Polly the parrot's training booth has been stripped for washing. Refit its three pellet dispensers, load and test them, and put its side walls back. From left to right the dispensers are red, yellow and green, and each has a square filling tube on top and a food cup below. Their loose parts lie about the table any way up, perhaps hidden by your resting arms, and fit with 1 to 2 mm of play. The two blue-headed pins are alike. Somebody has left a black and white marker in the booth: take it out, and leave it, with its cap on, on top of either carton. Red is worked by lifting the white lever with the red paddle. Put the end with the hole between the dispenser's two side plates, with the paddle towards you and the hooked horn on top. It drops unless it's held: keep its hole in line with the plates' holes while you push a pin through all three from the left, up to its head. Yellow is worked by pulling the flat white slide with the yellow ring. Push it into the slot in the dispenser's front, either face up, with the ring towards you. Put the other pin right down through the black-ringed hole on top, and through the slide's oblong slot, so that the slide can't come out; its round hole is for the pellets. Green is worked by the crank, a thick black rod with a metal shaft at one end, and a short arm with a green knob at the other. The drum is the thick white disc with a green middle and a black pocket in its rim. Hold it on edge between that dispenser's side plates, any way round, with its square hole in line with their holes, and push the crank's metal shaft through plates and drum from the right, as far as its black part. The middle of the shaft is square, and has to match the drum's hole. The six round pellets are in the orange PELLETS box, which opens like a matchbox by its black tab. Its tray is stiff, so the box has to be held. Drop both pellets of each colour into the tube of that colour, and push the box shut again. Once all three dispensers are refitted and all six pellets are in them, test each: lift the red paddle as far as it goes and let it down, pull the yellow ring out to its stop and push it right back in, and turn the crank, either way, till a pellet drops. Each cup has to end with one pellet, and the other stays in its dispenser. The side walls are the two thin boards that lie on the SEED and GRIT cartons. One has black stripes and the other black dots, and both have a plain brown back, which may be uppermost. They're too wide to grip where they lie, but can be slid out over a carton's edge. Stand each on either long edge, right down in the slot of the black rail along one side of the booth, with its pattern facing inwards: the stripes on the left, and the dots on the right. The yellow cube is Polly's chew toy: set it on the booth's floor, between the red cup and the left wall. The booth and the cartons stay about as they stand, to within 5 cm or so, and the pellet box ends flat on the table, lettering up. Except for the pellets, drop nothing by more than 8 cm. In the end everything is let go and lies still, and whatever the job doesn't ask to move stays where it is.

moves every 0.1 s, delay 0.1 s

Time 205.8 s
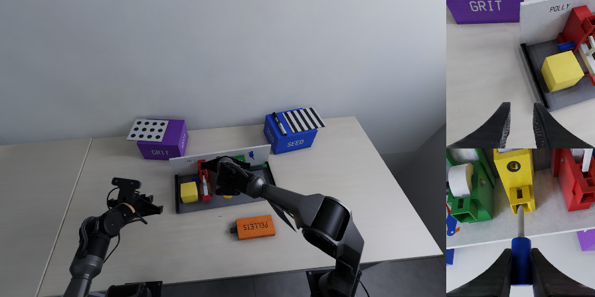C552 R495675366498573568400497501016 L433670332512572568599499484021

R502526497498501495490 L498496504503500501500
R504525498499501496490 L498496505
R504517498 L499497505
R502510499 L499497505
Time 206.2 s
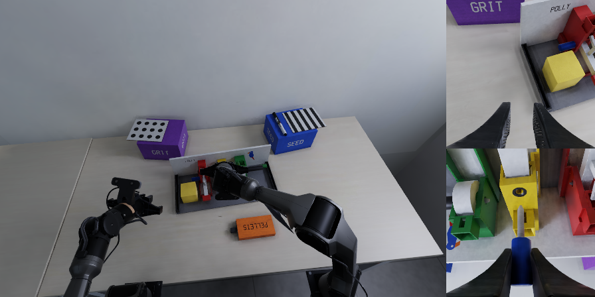C552 R495682366501574567400500501016 L433670332512572568599500483021

R502505499 L499497504
R502504499 L499497504
R502504499 L499497504
R503504499 L500497505
R503504499 L500497505
R502504499 L499496505
R503504499 L499497504
R503504499 L499497504
R503504499 L500497504
R503504499 L499497504
R503504499 L499497505
R502504499 L499497504
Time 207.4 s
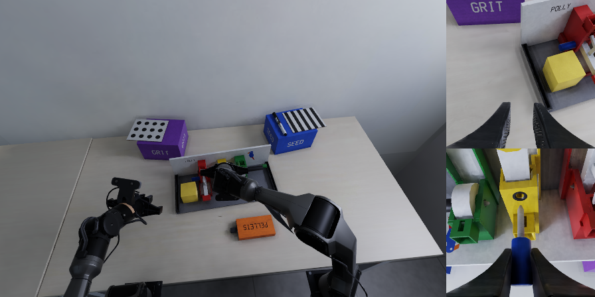C552 R495682366501574568400500501016 L433670332512572568599500483021

R502503499 L500497504
R502502499 L500497504
R502501499 L500497504
R502501499 L499497505
R502501499 L499497505
L499496505
L499496505
L499496505
L499497505
L499497504
L499496504
L499497505
L499496505
L499496504
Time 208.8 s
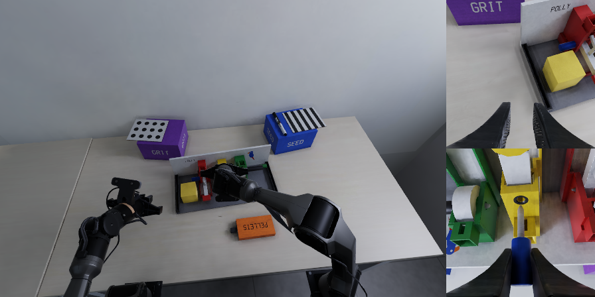C552 R495683365501574567400501501016 L433670332512572568599500483021

L500497504
L500497505
L499497505
R500502500 L499496505
R500504500 L499496504
R500506500 L500497504
R499507500 L499497505
R499508500 L499496505
R498508500 L499496505
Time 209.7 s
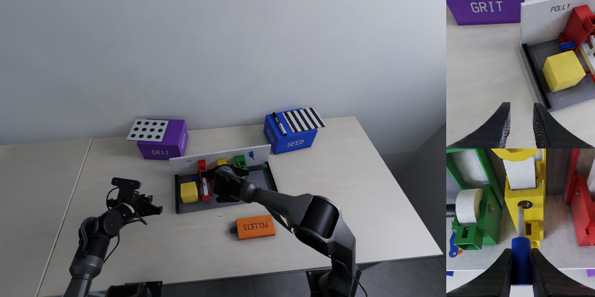C552 R496684365503574567400502502016 L433670332512572568599500483021

R498508501 L500497504
R498510501 L500497504
R498512500 L499497505
R498514500 L499496505
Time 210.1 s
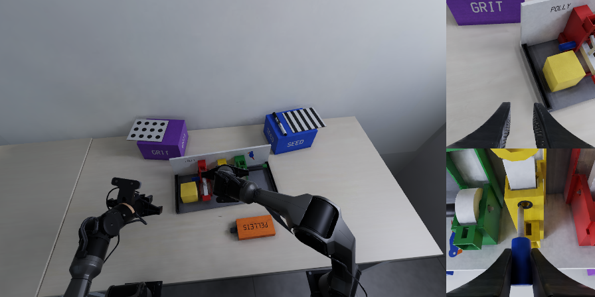C552 R496684366503573569400502502016 L433670332512572568599500483021

R498516499 L499496504
R499518499 L500496504
R499520499 L500497505
R499522498497500500490 L500497505
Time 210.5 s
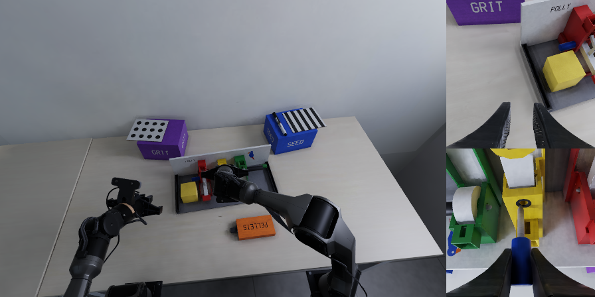C552 R496684366502572570400501501016 L433670332512572568599500483021

R499524498496500500490 L499496505
R499526497496500500490 L499497504
R499527497496500499490 L499497505
R499530497495499499490 L499497505
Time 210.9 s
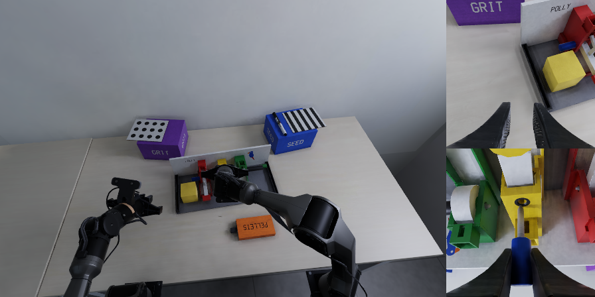C552 R495684366501571571400500502016 L433670332512572568599500483021

R500529497495500499490 L499497505
R500529496495500499490 L499497505
R499529495495500499490 L499497504
R500529495494499498490 L499497504
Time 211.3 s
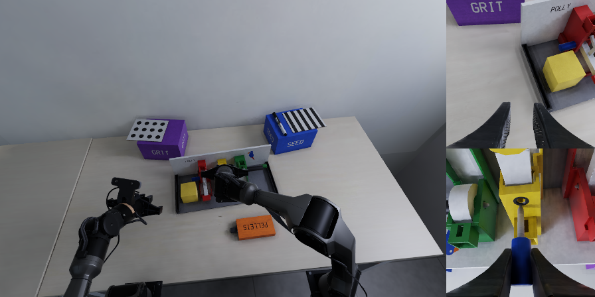C552 R495684367501570571400499502016 L433670332511572569599501483021

R500529495494499498490 L499497504
R500529495494499498490 L499498503
R500529495494500498490 L499498503
R500529495494499498490 L500498503
R500529495494499498490 L500498503
R500529495494499498490 L500498503
R500529495494499498490 L499498503
R500529495494499498490 L499498503
R499529495494499498490 L500498503
R499529495494499498490 L500498503
R500529495494499498490 L500498503
R500500500500500500490 L500498503
L500498503
R500503500 L499498503
R500504500 L499498503
R500503500 L500498503
R500503501 L500498503
R500504501 L500498503
R499503500 L500498503
R499503500 L500498503
R500503501 L499498503
R500503500 L499498503
R500504500 L499498503
R500504501 L500498503
R500503501 L500498503
R500503500 L500498503
R500503500 L500498503
R500503501 L500498503
R500504501 L500498503
R500503500 L500498503
R499503500 L500498503
R500504500 L499498503
R500504500 L499498503
R499503500 L500498503
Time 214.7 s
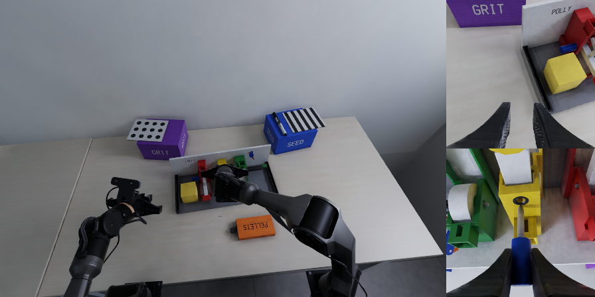C552 R495684367501570571400499502016 L432670333511571569599501483021

R500503501 L500499502
R500502499498499500490 L500499502
R499501497496499499490 L500499502
R499500496495499499490 L500499502
R499499495494500499490 L500499502
R499499497495500500490 L500499502
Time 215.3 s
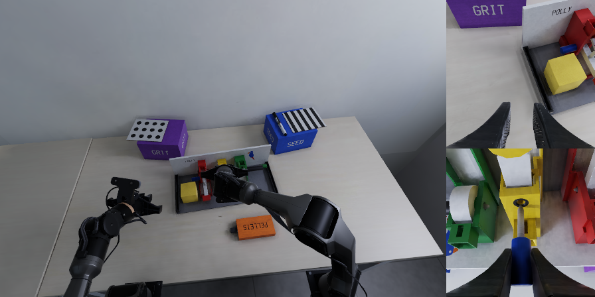C552 R495685365502573569400502501016 L432670333511571570599501484021

R498498499497500501490 L500499502
R498498501 L500499502
R498498502 L500499502
R499498502
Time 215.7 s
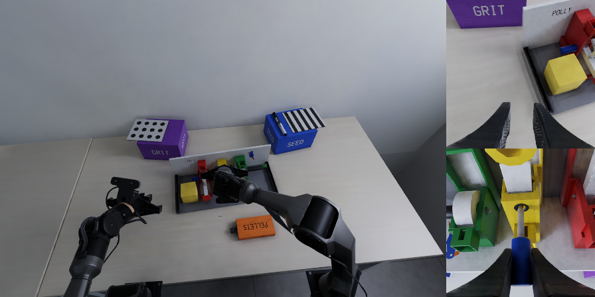C552 R495685365502574567400502500016 L432669333511571570599501484021

R499498502
R499498502
R498498502
R498498502
R499498502
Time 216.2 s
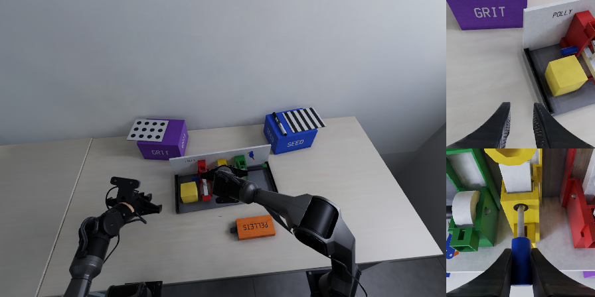C552 R495684365501574567400502500016 L432669333511570570599501484021

R500499502
R500499502
R500499502
R500499502
R500499502
R499499502
R499499502
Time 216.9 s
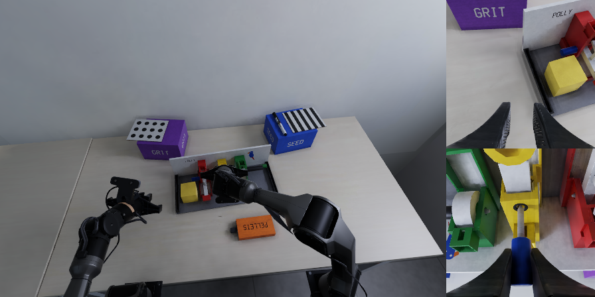C552 R495684365501574567400501501016 L432669333511570570599501484021

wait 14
R500501500
R501503500
R501505500
R501507500
R501507500
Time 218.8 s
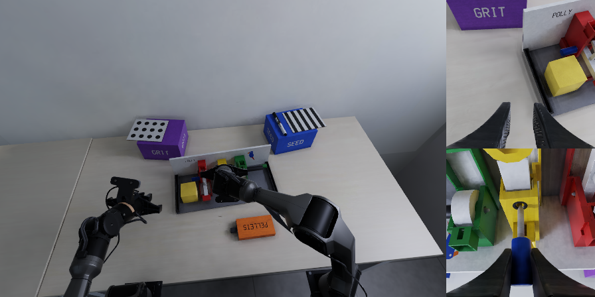C552 R495685365501575567400501501016 L432669333511570570599501484021

R502506500
R502504500
R502503500
R502503500
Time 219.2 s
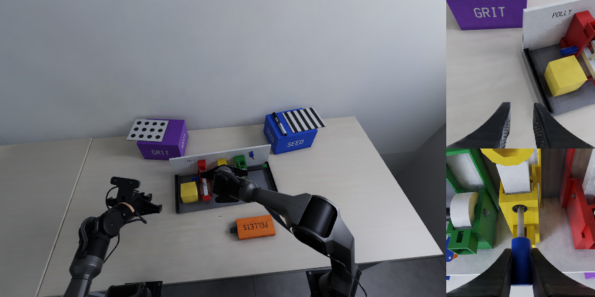C552 R495685365501575566400501501016 L432669333511570570599501484021

R502503500
R502503500
R502503500
R501503499
R501502500
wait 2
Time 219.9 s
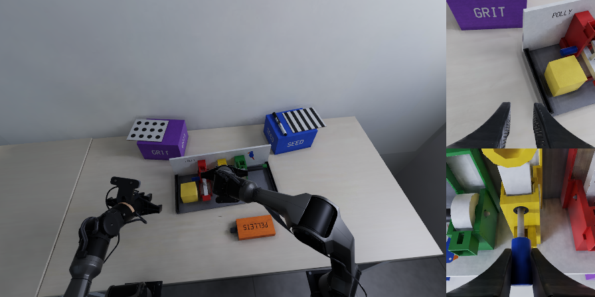C552 R495686365501575567400501501016 L432669333511570570599501484021

R501503500
R501505500
R500507500
R500508500
R500508499
R500508499
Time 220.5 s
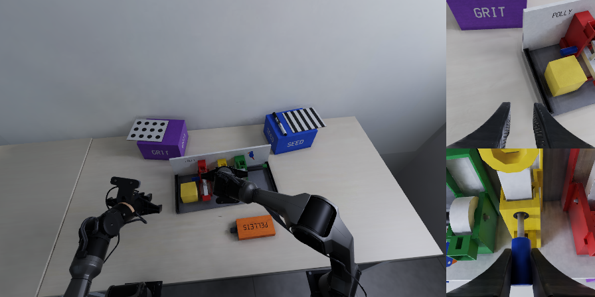C552 R495688365501575567400501501016 L432669333511570570599501484021

R500508499
R500508499
R500508499
R500508499
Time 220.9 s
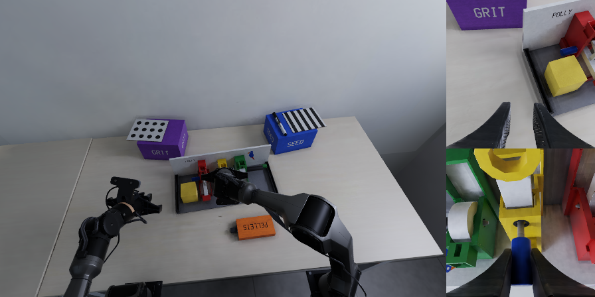C552 R495690365501574567400501501016 L432669333511570570599501484021

R500508499
R500508499
R500505499
R500503499
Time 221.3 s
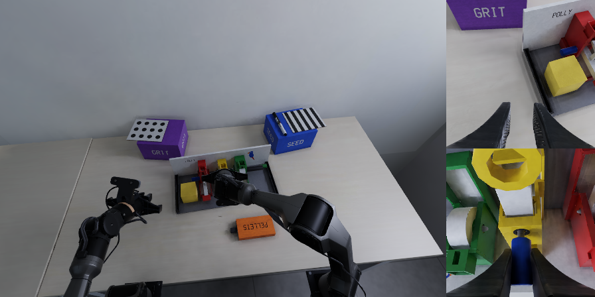C552 R495692365501574567400501501016 L432669333511570570599501484021

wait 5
R500503499
R500504500
R500505500
R500506500
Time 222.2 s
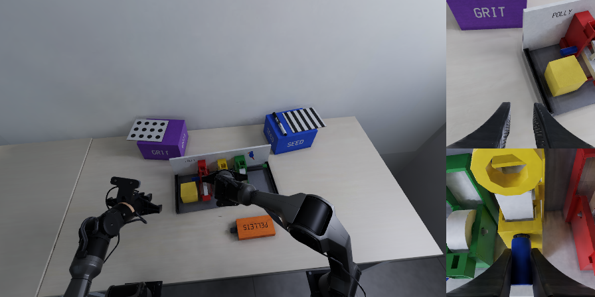C552 R495693365501574567400501501016 L432669333511570570599501484021

R500504499
R500502499
R500503499
R500503499
